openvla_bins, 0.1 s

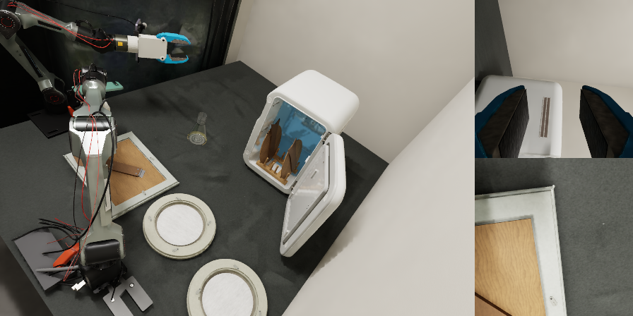R -509 -76 1059, -28 56 78, 78 -34 53, 23. L -203 -426 1117, 92 -5 38, 21 -76 -62, 49. Camera 863, 27 -67 -69

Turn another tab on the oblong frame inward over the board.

128 128 128 128 128 128 37 128 128 128 128 128 128 81
